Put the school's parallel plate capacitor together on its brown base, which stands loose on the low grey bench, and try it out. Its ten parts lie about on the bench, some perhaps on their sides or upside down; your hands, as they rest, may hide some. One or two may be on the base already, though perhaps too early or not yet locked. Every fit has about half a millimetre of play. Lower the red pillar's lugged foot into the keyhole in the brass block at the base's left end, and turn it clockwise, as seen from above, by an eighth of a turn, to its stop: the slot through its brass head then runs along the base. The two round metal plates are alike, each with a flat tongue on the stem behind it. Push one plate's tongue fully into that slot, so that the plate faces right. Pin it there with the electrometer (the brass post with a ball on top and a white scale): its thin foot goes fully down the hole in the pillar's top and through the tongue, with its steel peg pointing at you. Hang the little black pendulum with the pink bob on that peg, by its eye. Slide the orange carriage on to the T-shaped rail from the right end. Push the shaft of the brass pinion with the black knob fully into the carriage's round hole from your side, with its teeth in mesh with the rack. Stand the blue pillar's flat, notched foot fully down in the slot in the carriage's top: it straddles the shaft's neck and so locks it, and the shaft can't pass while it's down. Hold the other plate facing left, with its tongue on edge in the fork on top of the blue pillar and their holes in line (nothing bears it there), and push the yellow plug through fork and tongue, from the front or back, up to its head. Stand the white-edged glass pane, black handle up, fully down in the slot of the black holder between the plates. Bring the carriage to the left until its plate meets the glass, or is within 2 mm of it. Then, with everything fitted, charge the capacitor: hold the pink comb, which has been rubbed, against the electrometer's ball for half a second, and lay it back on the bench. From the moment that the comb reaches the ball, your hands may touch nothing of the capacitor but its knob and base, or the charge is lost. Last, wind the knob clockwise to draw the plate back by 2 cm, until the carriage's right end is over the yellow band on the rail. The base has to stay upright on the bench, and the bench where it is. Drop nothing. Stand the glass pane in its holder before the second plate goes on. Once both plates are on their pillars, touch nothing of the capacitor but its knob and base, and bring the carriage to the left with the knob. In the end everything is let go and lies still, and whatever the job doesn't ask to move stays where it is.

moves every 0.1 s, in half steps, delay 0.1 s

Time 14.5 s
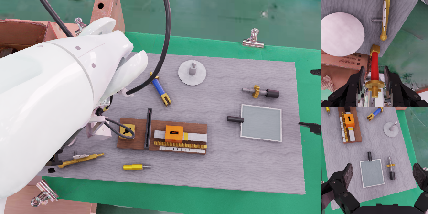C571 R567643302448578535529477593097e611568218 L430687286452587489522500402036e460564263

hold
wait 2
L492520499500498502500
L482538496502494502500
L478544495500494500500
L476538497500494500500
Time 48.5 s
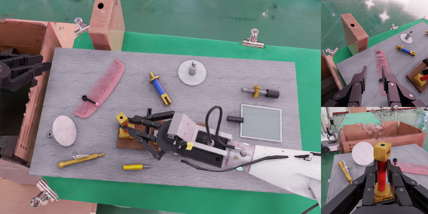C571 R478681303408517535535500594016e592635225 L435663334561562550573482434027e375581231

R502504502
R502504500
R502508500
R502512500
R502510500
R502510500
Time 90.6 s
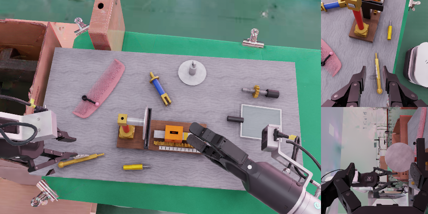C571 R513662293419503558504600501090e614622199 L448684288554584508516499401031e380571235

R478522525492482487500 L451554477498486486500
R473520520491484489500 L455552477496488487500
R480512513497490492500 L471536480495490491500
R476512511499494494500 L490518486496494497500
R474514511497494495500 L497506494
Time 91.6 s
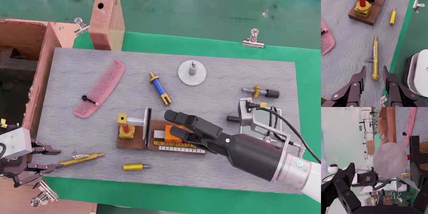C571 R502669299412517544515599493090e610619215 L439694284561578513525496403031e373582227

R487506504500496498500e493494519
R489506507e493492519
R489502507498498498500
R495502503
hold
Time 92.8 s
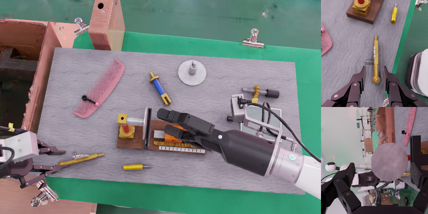C571 R499670300411518541517598493090e608618219 L441699285560578515524500403031e373584227

L516530498
L510522497
L506510501500500500470
L504504501498500500470
L504500501500500500482
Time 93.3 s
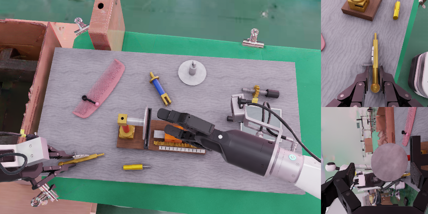C571 R499670300411519541517598493090e608618219 L443704285560578517524502403014e373587227

L504500501500500500491
L502500498500500500491
L500500500500500500491
L500482500
L500464500
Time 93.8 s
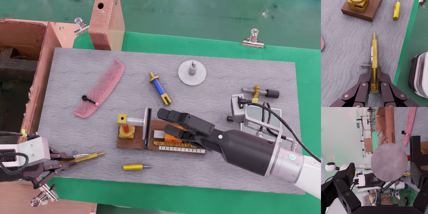C571 R499670301411519541517598493090e608618219 L444704285560578517525501403010e373586227

L502454502
L502454502
L502472502
L502488502
hold
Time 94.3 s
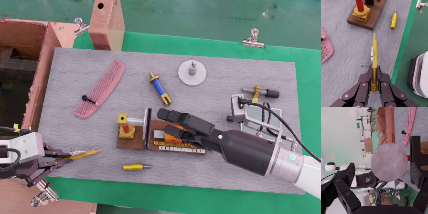C571 R499670301411519541517598493090e608618219 L444696285560578517525502403010e372582225

hold
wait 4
L508486503488490498491
L513470506477478495491
L518460515477476495491
L518460513477474495491
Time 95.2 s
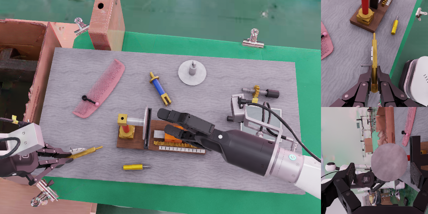C571 R499670301411519541517598493090e608618219 L445692285561578514535490407010e373579227

L518460513476474497491
L518462513476476497491
L520464513476476497491
L518466513474474498491
L519468511476474499491
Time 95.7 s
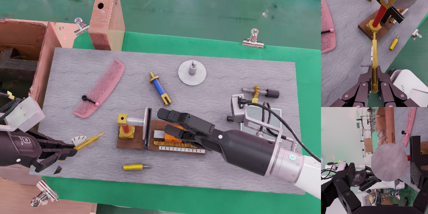C571 R499670301411519541517598493090e608618219 L449683287560579511556467424010e378572232

L518468513476474499491
L519470511474474498491
L518470513476476501491
L519472509476476501491
L519472509476474499491
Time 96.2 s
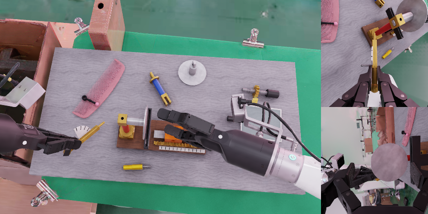C571 R499670301411519541517598493090e608618219 L453676290559581506572451451010e385565238

L519472511476474497491
L519472511474474496491
L519476509474474498491
L520478505474474498491
L519476507474474496491
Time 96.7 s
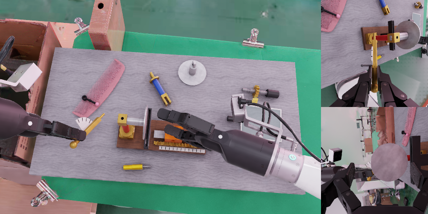C571 R499670301411519541517598493090e608618219 L457669292559580503580442484010e392560244

L519476507474474496491
L519478507474474498491
L521478507474474498491
L521478507474474496491
L519480507474474496491
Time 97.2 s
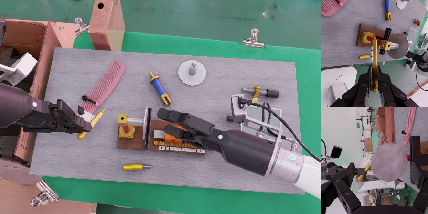C571 R499670301411519541517598493090e608618219 L462663294561579499578440519010e398559249

L519480507474474496491
L521480507474476496491
L519480507474474496491
L520482505474474498491
L519480507474474498491
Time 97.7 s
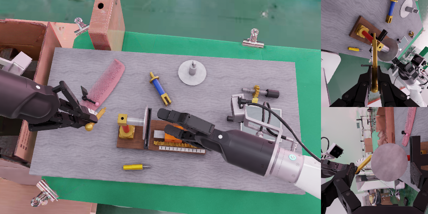C571 R499670301411519541517598493090e608618219 L466657296564576496566447552010e403561253

L521480507476474497491
L521482507476474497491
L519482507476472499491
L521482507476472499491
L519480511476474499491
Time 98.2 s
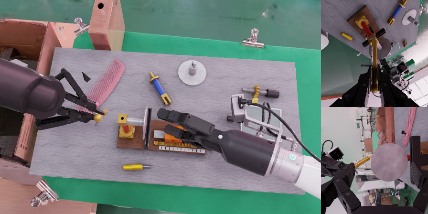C571 R499670301411519541517598493090e608618219 L470653298567574496548462579010e406561255

L519480511476474497491
L521486507474474496491e501510504
L519488507474474496491
L517490508477474495491
L517492508475474494491
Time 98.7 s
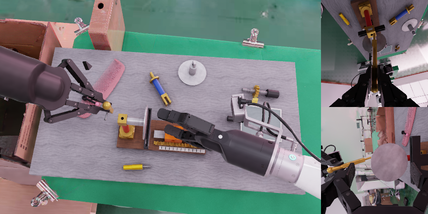C571 R499670301411519541517598493090e608618219 L474648300570572496524482595010e408562257

L519490509475474494491
L516504504482482496491
L510514503492492497491
L503516505494494499491
L506516503494494499491
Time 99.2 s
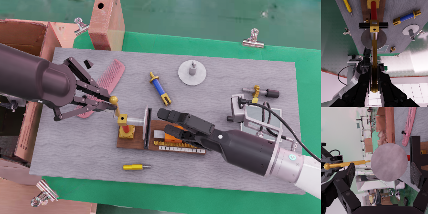C571 R499670301411519541517598493090e608618219 L477648301573569496508497600010e408564258

L505514505494494499491
L504510503
L502508502
L504508501
L504506501
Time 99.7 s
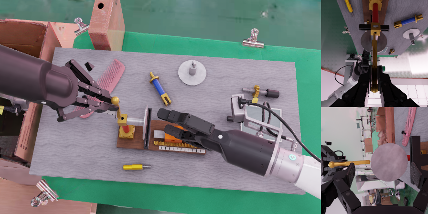C571 R499670301411519541517598493090e608618219 L478651301573568496505500600010e408566258

L502504500
hold
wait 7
L502496502501500494491
L504494503502502488491
L502498498499502490491
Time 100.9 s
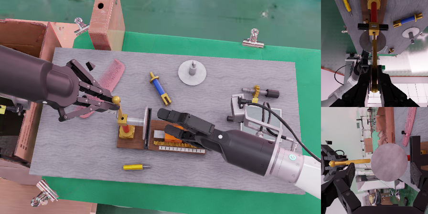C571 R499670301411519541517598493090e608618219 L478651302575566497505499600010e408568259

L501504494
L501502496
hold
hold
hold
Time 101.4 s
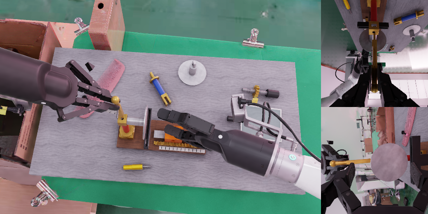C571 R499670301411519541517598493090e608618219 L478651302577564496506499600010e407572260

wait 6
L498502500
L498504498
L498506500
L498504502
L498504502
L498504500
L498506502
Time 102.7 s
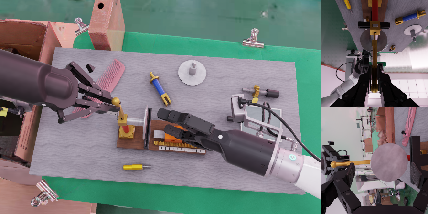C571 R499670301411519541517598493090e608618219 L478652301577564496506499600010e407572260

L498506502
L498506500
L498508500
L496508501
L496510501
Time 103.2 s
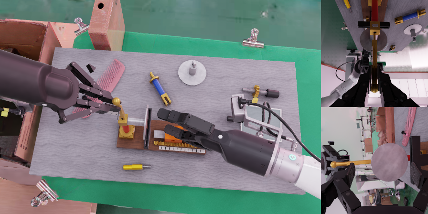C571 R499670301411519541517598493090e608618219 L479652302577563496506499600010e406572260

L496510499
L496512499
L496512499
L496512499
L494512499
L494512499
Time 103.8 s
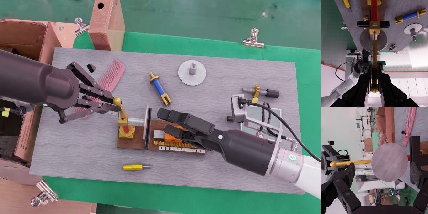C571 R499670301411519541517598493090e608618219 L479652302578563496506499600010e406572260

L494512499
L494512499
L494512499
L494512499
L494512499
L494512499
L494512499
L494512499
L494512499
L492506499
L490502499
L492504497
L496504497
L494506499
L492506501
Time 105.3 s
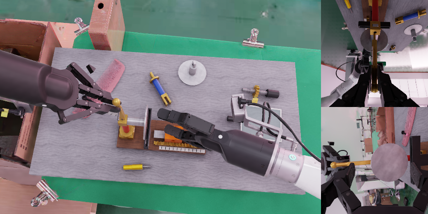C571 R499670301411519541517598493090e608618219 L479652301577563496506499600010e406572259

L494506501
L496506501
L498506502
L502506500
L502504498
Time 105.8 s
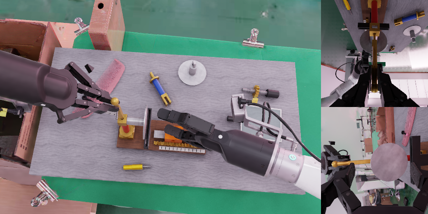C571 R499670301411519541517598493090e608618219 L478652302577564496505499600010e406573259

L503504496
L499502496
L497500495
L496500499
L494500501
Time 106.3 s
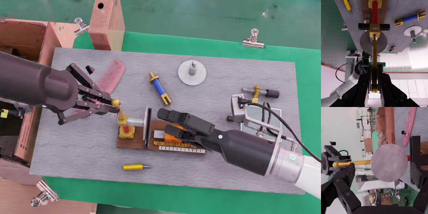C571 R499670301411519541517598493090e608618219 L478653301577564496505499600010e406572259

L500502502
L504504503
L504504501
L504504499
L502502498
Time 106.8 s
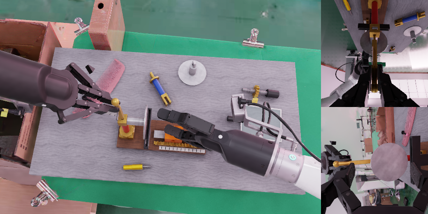C571 R499670301411519541517598493090e608618219 L478653302577564496506500600010e406573260

L498502498
hold
hold
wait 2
L498506500
L498510500
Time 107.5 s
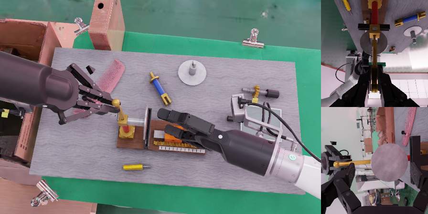C571 R499670301411519541517598493090e608618219 L478653301577564496506499600010e406573260

L500514500
L500516500
L500516500
L500514500
L502508500
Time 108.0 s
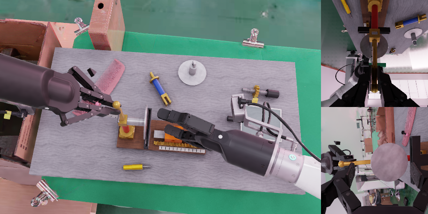C571 R499670301411519541517598493090e608618219 L478656301577564496506499600010e406574260

L500506500
L500506500
L500506498
L500506498
L498506498
L498506498
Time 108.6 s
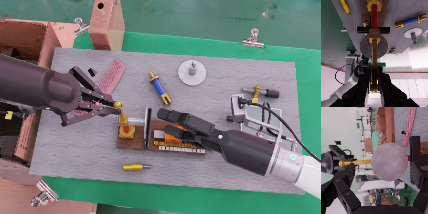C571 R499670301411519541517598493090e608618219 L479657302577564496506499600010e406574260

L498506500
L498504500
L498504498
L498504498
L498504500
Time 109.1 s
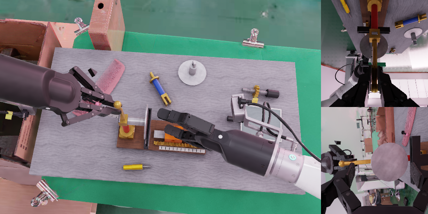C571 R499670301411519541517598493090e608618219 L479657302577564496506499600010e406574260

L498504500
L498504498500500502521
L498504498500500502521
L498500502500500500517
L503492506
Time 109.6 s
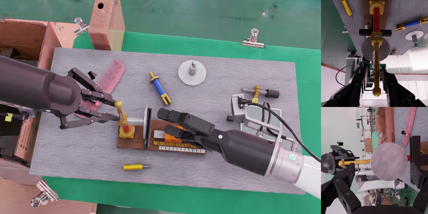C571 R499670301411519541517598493090e608618219 L478658301576565496506500600028e406574260

L504496499
L502496500
L501496504
L500498502
hold
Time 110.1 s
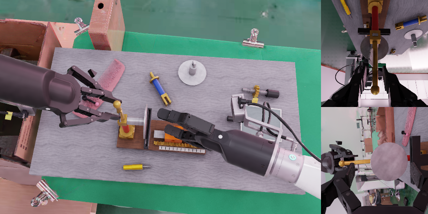C571 R499670301411519541517598493090e608618219 L478657301577564496506500600030e406574260

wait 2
L496476501502498502500
L492454501
L487438506510502503500
L484440502513506506500
L488448502521514507500
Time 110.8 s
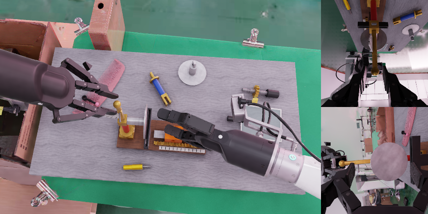C571 R499670301411519541517598493090e608618219 L477648302576565498506496600030e406567257

L492460503527520508500
L496472501529522508500
L497474506529524508500
L495482507527524508500
L495488503527526506500e501490494
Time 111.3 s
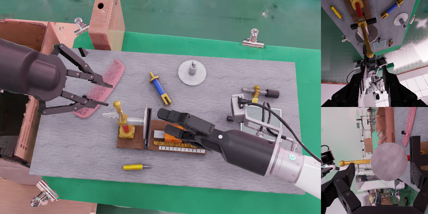C571 R499670301411519541517598493090e608618219 L475639303571570501526473593030e406558254

L494496503527526506500
L493498505527526508500
L493500505525526508500
L495500505525526508500
L494504503525526508500
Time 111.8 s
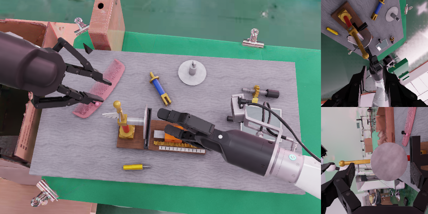C571 R499670301411519541517598493090e608618219 L474637304568573502549453574030e408556254

L495502505525526508500
L495502505525526508492
L495502505525528508492
L493504505523528507495
L495506503521528509500
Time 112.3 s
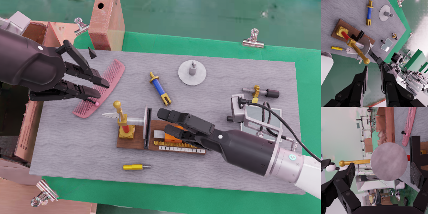C571 R499670301411519541517598493090e608618219 L473637306564577503567442546023e409554253

L494510501521528509500
L496510501521530509500
L493508505523528509500
L495508503521530509500
L493506505523528509500
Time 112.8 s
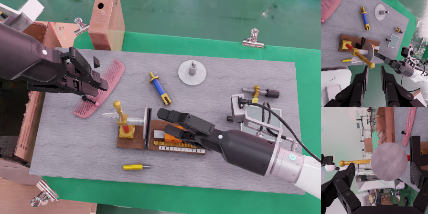C571 R499670301411519541517598493090e608618219 L472639307559581503580441513023e412554254

L496510501521528509500e501490494
L493506505523528509500
L493506509523528509500
L493506507521530509500
L495506507521530509500
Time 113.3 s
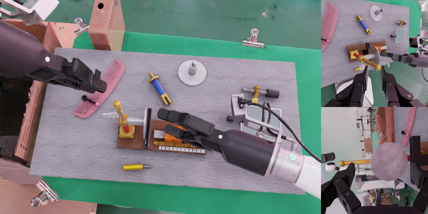C571 R499670301411519541517598493090e608618219 L471640308554584505583448479023e413551253

L495510503519530509500
L493508505519532511500
L493508505517532510500
L496512501515532510500
L494514501515532510500
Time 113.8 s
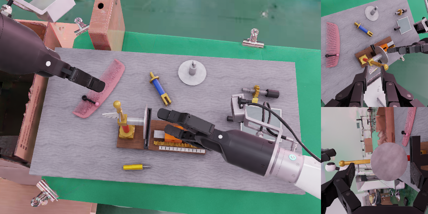C571 R499670301411519541517598493090e608618219 L470641309548587505575461447023e416551254

L494512503517532510500
L494512503517532510500
L495508505517532510500
L495508505517532508500
L495508505517532508500
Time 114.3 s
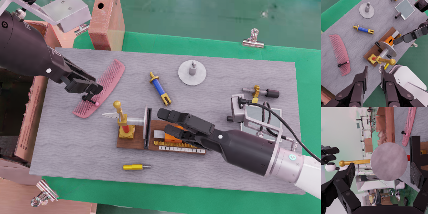C571 R499670301411519541517598493090e608618219 L469644310542590505558477421023e419550255

L493508507517532510500
L493508507519532511500
L495510505517532510500e503486490
L493506507517532508500
L493508507515532510500
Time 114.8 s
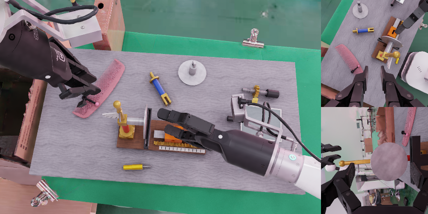C571 R499670301411519541517598493090e608618219 L468646311537593507532495405023e419548254

L493508507513534510500
L495510505511534510500
L494516501509534511500
L496510499505520507500
L498506498
